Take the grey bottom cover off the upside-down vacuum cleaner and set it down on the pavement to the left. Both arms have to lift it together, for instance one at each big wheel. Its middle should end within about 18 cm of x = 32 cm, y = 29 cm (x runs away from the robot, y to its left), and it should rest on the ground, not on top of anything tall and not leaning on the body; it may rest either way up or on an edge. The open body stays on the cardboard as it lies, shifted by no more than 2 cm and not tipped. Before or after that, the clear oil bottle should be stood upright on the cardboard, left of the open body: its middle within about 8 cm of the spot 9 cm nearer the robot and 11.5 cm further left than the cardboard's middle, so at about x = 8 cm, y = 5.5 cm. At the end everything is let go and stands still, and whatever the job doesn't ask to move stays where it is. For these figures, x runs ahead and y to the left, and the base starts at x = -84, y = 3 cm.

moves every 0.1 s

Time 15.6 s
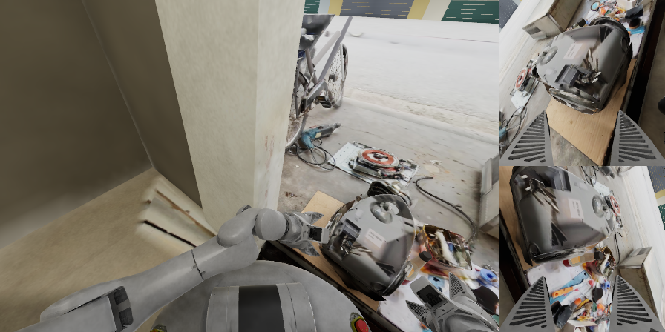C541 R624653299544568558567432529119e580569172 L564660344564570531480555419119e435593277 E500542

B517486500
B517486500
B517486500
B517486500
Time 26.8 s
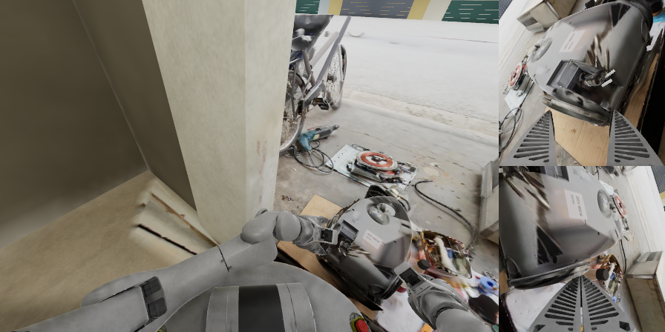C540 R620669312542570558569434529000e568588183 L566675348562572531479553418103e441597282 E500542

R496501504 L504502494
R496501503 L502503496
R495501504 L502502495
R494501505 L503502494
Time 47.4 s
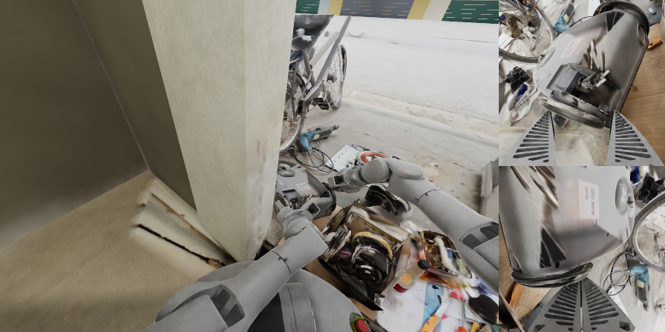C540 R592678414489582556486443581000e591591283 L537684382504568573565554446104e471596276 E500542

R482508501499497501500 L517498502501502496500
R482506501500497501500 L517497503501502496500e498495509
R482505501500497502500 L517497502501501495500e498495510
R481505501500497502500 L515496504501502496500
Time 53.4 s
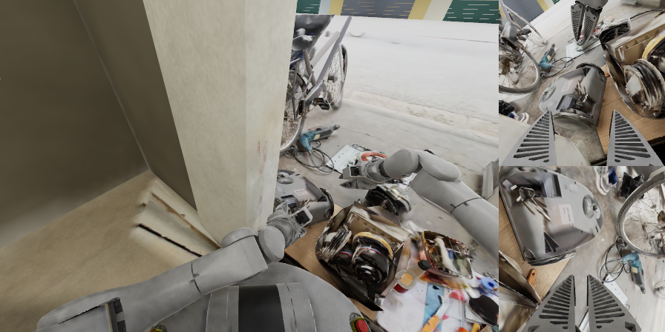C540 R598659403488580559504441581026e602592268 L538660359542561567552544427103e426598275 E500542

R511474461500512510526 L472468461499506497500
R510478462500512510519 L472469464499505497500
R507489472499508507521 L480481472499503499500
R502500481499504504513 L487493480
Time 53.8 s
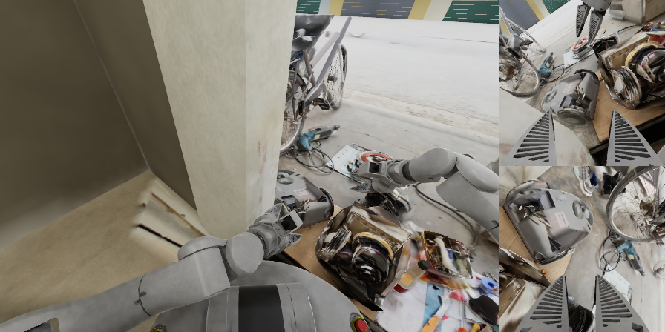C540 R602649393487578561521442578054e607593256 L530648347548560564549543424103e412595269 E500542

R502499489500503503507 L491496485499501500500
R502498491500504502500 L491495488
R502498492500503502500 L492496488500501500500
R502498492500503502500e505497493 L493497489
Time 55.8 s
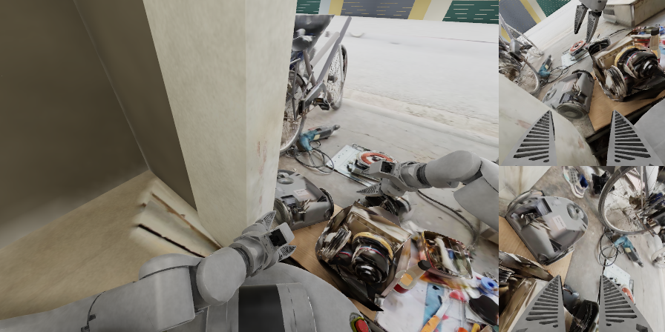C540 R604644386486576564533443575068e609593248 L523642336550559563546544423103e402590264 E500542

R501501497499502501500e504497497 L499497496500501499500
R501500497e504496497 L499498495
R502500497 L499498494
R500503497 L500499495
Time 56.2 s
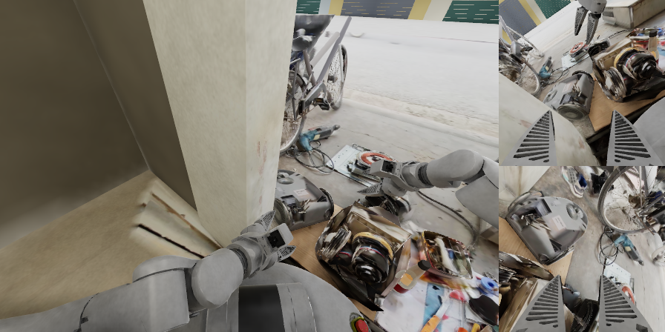C540 R604643386487576563534444575068e610592248 L522641335551558563546544423103e400589263 E500542

R500502498 L500501497
L500502498
L500502498
R501502499 L500502498
L500501498
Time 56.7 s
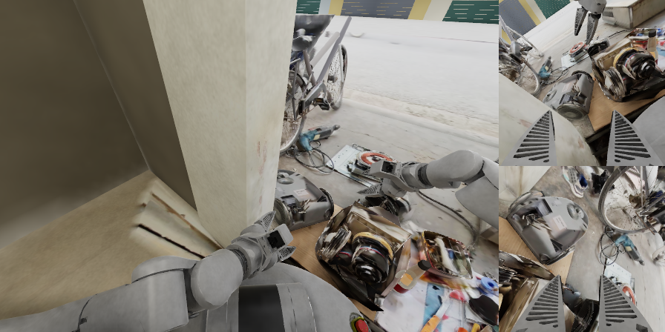C540 R604644385487576563534444575068e610592247 L522641334551559563546544423103e400589263 E500542

hold
hold
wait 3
R496504497501501504500e497503495
R486512488501504511500e490510484
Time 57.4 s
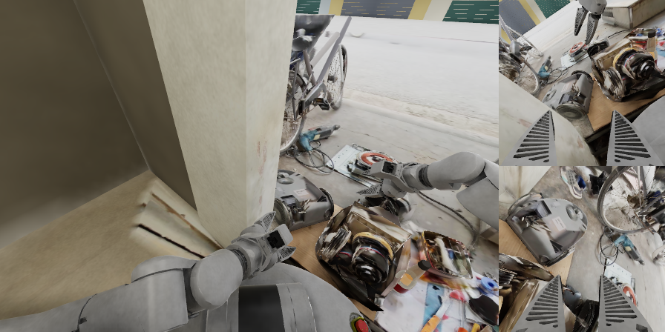C540 R603644385485575564538445574068e608593245 L522641334551559563546543422103e400589263 E500542

R476522473501508520500e480517469
R475529458501513529500e471521452
R487533442501520533500e463518437
R507534428501527533500e456511426
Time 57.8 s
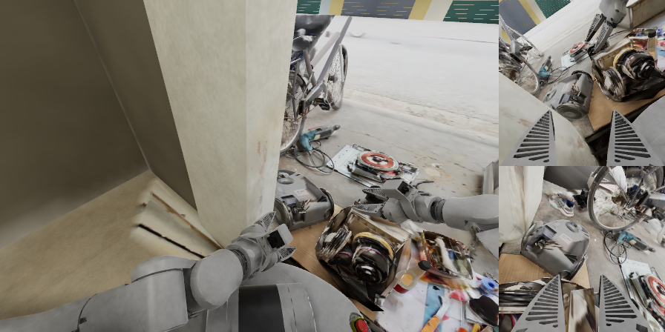C540 R599652369472564571572465560068e598599227 L522641334551559563546543422103e400589263 E500542

R530532413500532530500e452501420
R551529401498535526500e452490421
R563524394497535520500e454480428
R564518396497533513500e459475439
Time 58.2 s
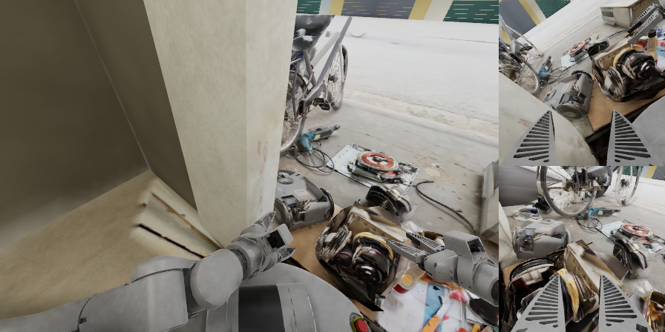C540 R623660333489558581598495518068e583596199 L522641334551559563546543422103e400589263 E500542

R553511410497526508500e466476453
R533505440497516504500e479483472
R513502474499506501500e491492488
R501500494
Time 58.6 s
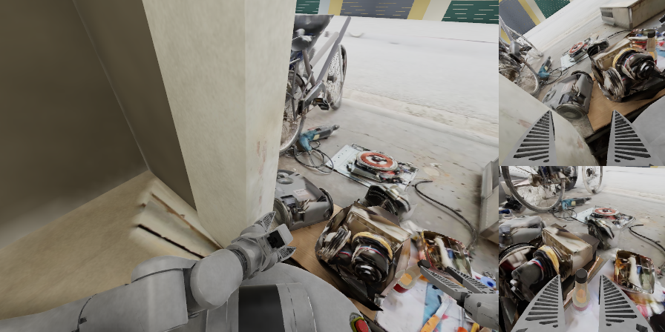C540 R635662314501560580600500498068e575590187 L522641334551559563546543422103e400589263 E500542

hold
hold
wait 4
R500505503
R500511506
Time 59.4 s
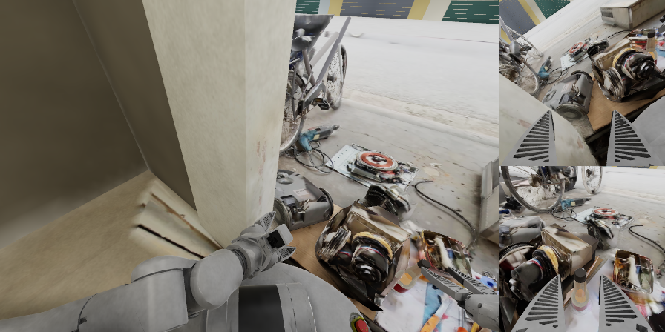C540 R635663314501560580600500498068e575590188 L522641334551559563546543422103e400589263 E500542

R499514509
R500510508
R501510508500500500495
R501511508500500500495
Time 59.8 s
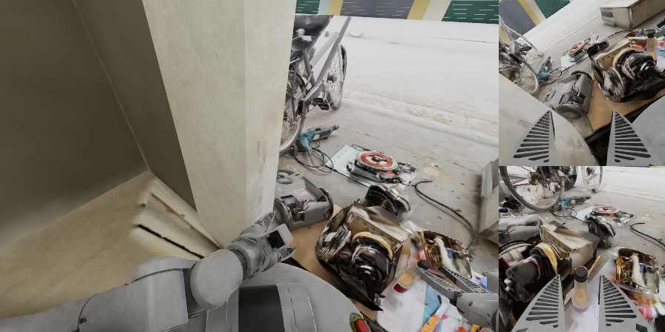C540 R635668316501560580600501498065e576592190 L522641334551559563546543422103e400589263 E500542

R500511509
R500510509
R500509508
R501508507
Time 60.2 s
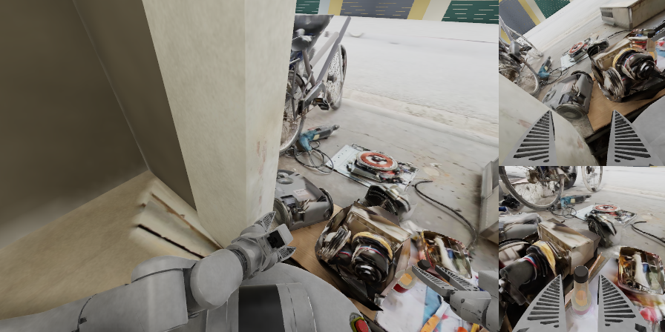C540 R635671318501560580600501498064e576594193 L522641334551559563546543422103e400589263 E500542

R500507506500500499494
R500507506500500499494
R500506506
R500506506
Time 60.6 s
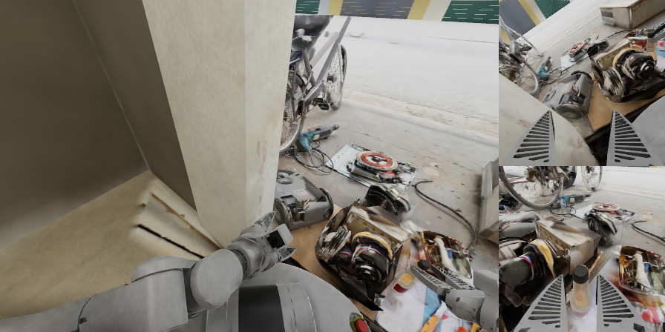C540 R635674320502560580600500498057e576595194 L522641334551559563546543422103e400589263 E500542

R500505505
R499505505
R499505505
R500505505
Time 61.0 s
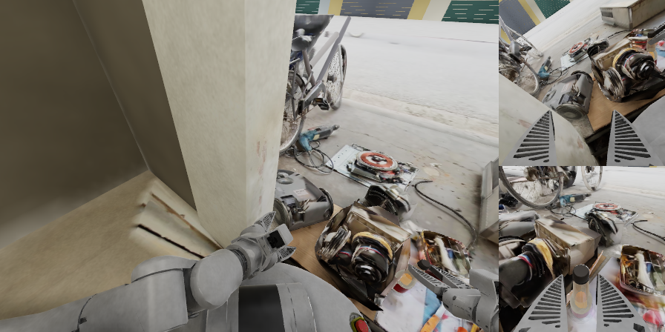C540 R635675321502560580600500498057e576596196 L522641334551559563546543422103e400589263 E500542

R500504504
R499504504500500500494
R499504505500500500494
R500504505500500499495
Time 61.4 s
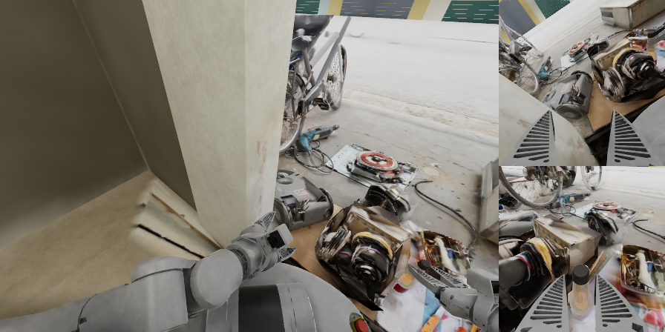C540 R636677322502560580600501497051e576597197 L522641334551559563546543422103e400589263 E500542

R500504505
R499505505
R499505505
R500504505
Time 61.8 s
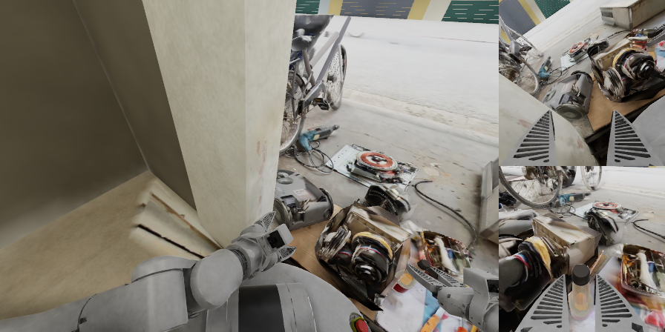C540 R636678323502560580600500497050e576598198 L522641334551559563546543422103e400589263 E500542

R500502504500500500494
R499501503500500500494
R499501502500499500488
R499501502500499500488
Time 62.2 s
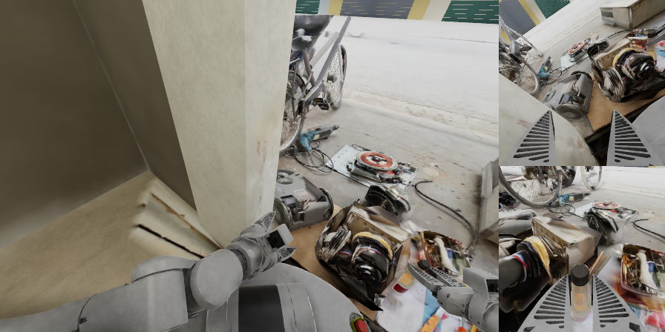C540 R636678323502560580600500497036e577598198 L522641334551559563546543422103e400589263 E500542

R499500502500500500488
R499500501500500500488
R499501501500500500488
R500501500500500500488
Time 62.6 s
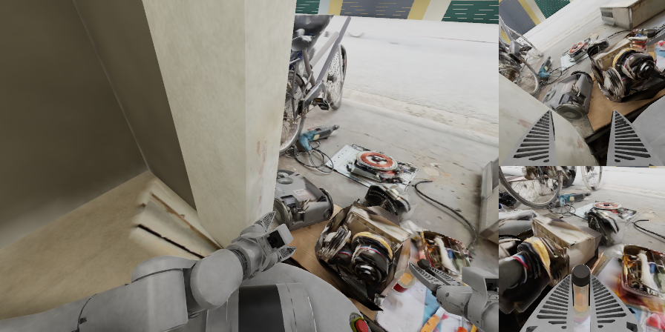C540 R635678323502560580600500497028e577598199 L522641334551559563546543422103e400589263 E500542

R500500500500500500494
R500500500500500500494
R500500500500500500494
R500500500500500500504
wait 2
R504490495
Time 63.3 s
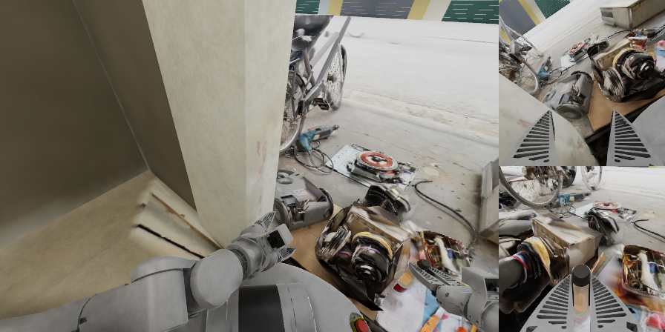C540 R635678323502560580600500498028e577598198 L522641334551559563546543422103e400589263 E500542

R508480491
R510465488499499500500
R508457489499498500500
R505450492500497499500
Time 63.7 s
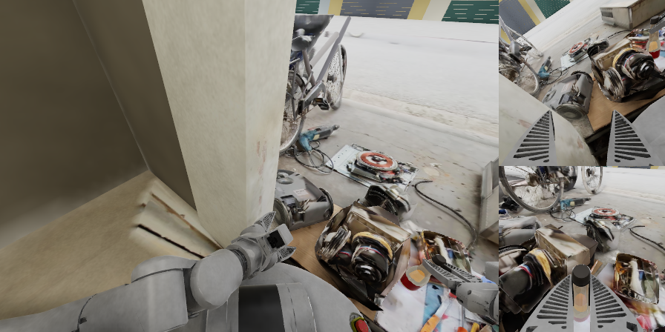C540 R639663321501559580600500499028e580594194 L522641334551559563546543422103e400589263 E500542

R502448493500497500500
R498446497499496500500
R495447499499496500500
R487448504499495500500
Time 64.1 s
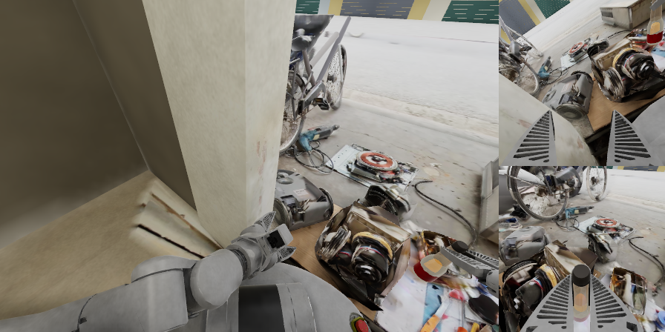C540 R638642321497559580600499504028e586588189 L522641334551559563546543422103e400589263 E500542

R482450506499494500500
R477454509500494500500
R475459511500494500500
R475466511499494500500
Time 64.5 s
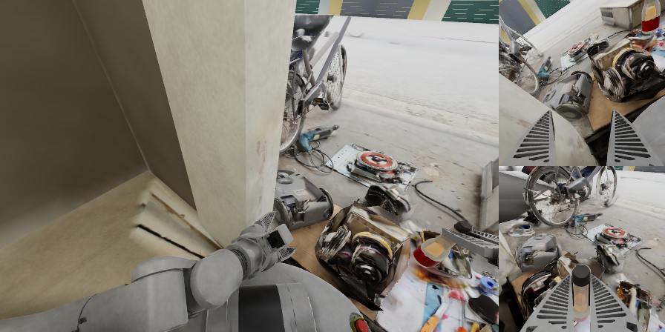C540 R629624324491560580599499512028e591584189 L522641334551559563546543422103e400589263 E500542

R476470511499494500500
R478475510500495500500
R480478510500496500500
R484482509
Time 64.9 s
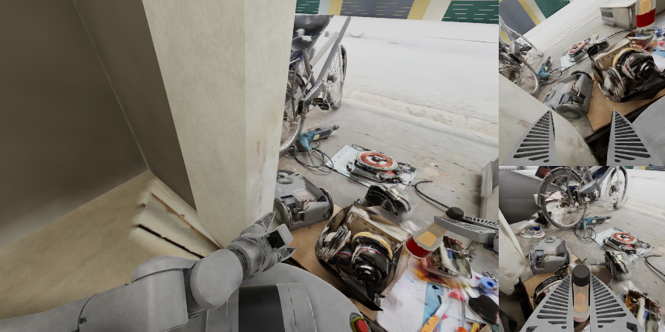C540 R621615328486560578598500518029e596583191 L522641334551559563546543422103e400589263 E500542

R488485508501498500500
R494491505
R498495502
R499497500
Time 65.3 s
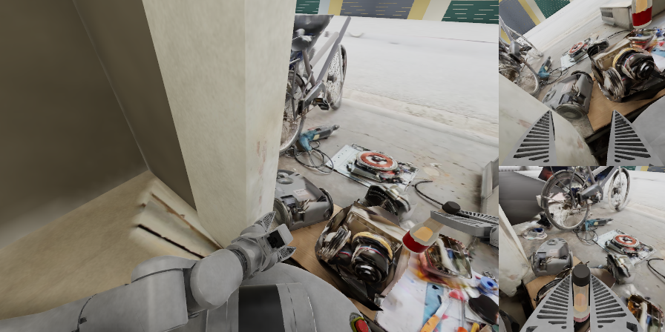C540 R619613329485560579598500519029e598584193 L522641334551559563546543422103e400589263 E500542

R499497500
R500497500
R500498500
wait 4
R497501503e503500503
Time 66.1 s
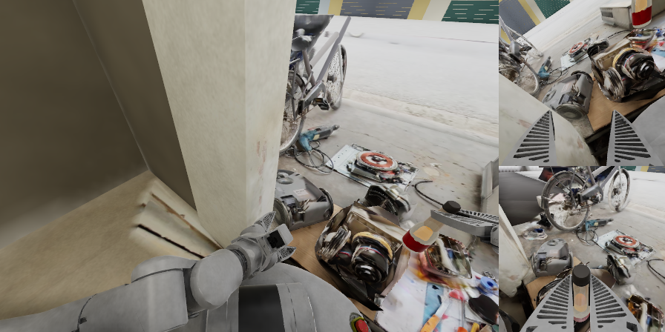C540 R619612329485560579598500519028e598584193 L522641334551559563546543422103e400589263 E500542

R488505513500498501500e504504508
R474510525501496503500e505510516
R461514536502494504500e505514523
R451516543502493503500e506516528
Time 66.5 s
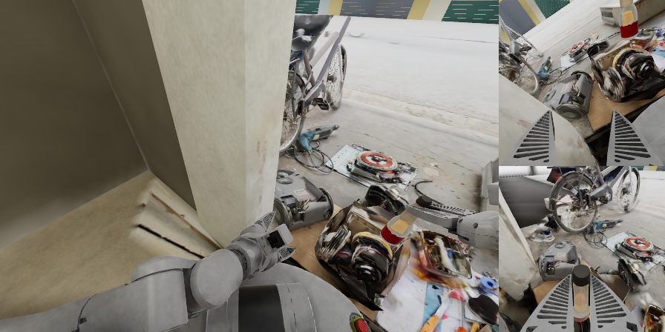C540 R606617339478558578597504525028e599587199 L522641334551559563546543422103e400589263 E500542

R442516547502492502500e507517532
R435516547502491502500e507516535
R432516544502490501500e507515536
R433516538501490499500e507512536
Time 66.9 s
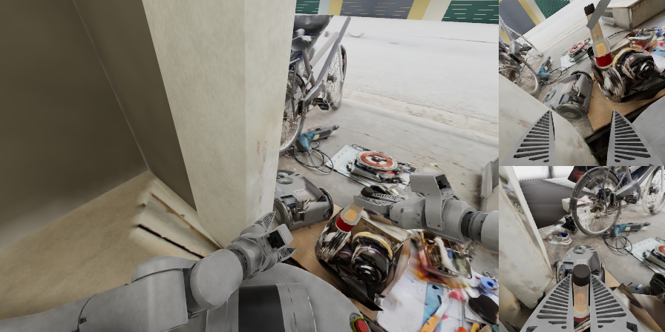C540 R578626354466557575592506538028e601593212 L522641334551559563546543422103e400589263 E500542

R437516532501491497500e507509535
R444516525500492496500e507506532
R453515518500493495500e507504528
R462514513500494495500e506502523
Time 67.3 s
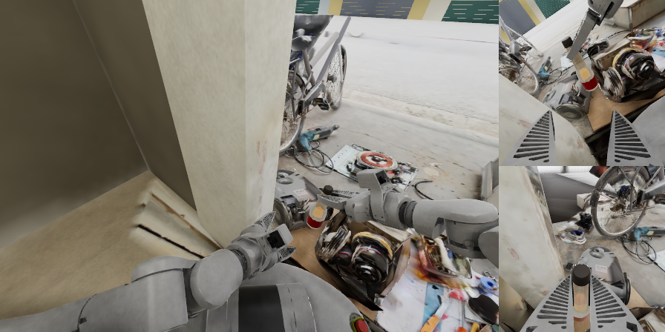C540 R556633362460559571588502548028e603596223 L522641334551559563546543422103e400589263 E500542

R473512508500495496500e505501517
R486507505500497497500e503500511
R495502503e501500505
R500501502
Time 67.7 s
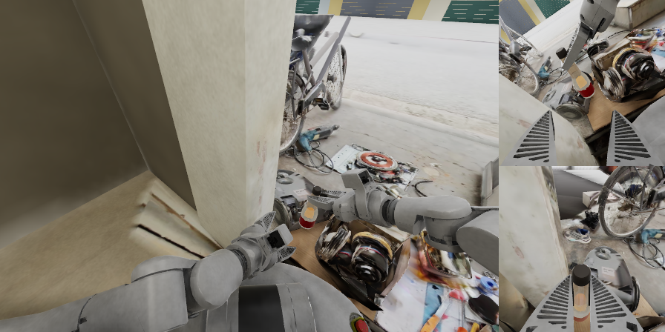C540 R550635363459560569586500551028e604596227 L522641334551559563546543422103e400589263 E500542

R500502500
R500502500
R500502500
R500503499
R500502500
hold
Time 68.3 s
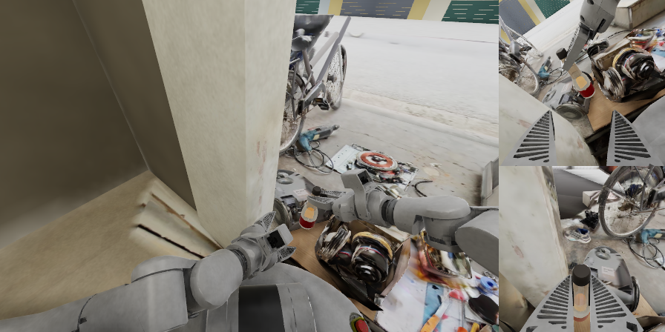C540 R550635363460560569586500551028e604596227 L522641334551559563546543422103e400589263 E500542

hold
R500506500
R500512500
R500515500
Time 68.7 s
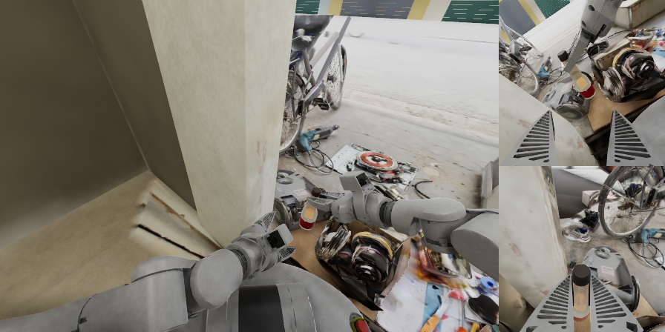C540 R550638364460560569586499551028e604596227 L522641334551559563546543422103e400589263 E500542

R500516499
R499516498
R499516498
R499516498
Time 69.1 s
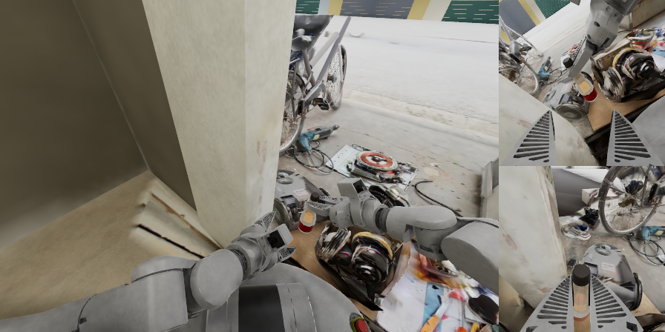C540 R551644364460560569586499551028e603596225 L522641334551559563546543422103e400589263 E500542

R499516499
R499516499
R499516499
R499515499
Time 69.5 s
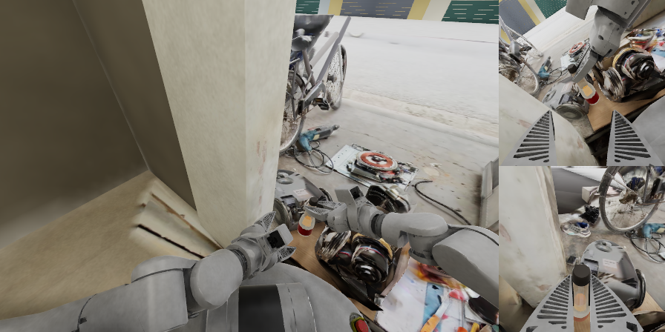C540 R551650364460560569586499551028e602597224 L522641334551559563546543422103e400589263 E500542

R498515498
R498515499
R499516499
R499515500
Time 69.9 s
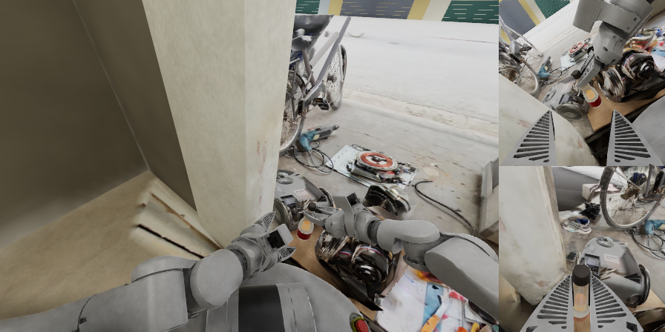C540 R551657363460561569586499551028e601597223 L522641334551559563546543422103e400589263 E500542

R499514500
R499513501
R499513501
R498513501
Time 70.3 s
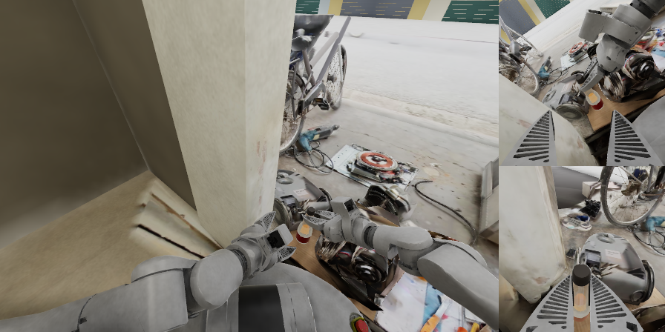C540 R551663363460561569586499551028e600598223 L522641334551559563546543422103e400589263 E500542

R498511501
R499511501500501501500
R499510501
R499510501
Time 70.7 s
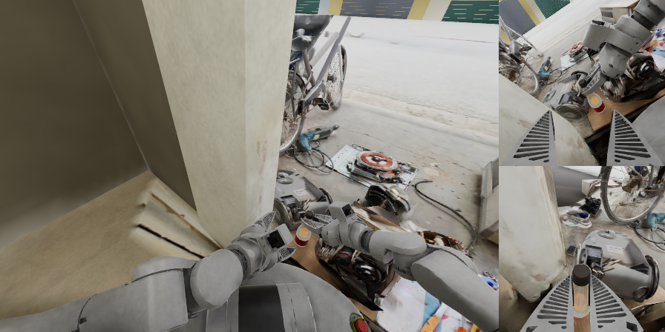C540 R550668363460561569587500550028e599599223 L522641334551559563546543422103e400589263 E500542

R499509502
R499508502
R499507502
R499504501
